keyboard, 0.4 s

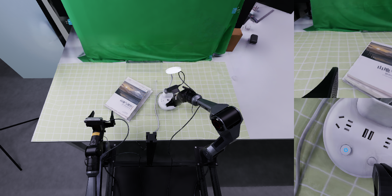R 170 920 467, -12 96 26, 91 0 43, 0. L -250 816 352, 0 21 98, 100 1 0, 100. Camera 983, 0 88 48, 100 0 0

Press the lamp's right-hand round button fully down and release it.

R> a2 f7 w2
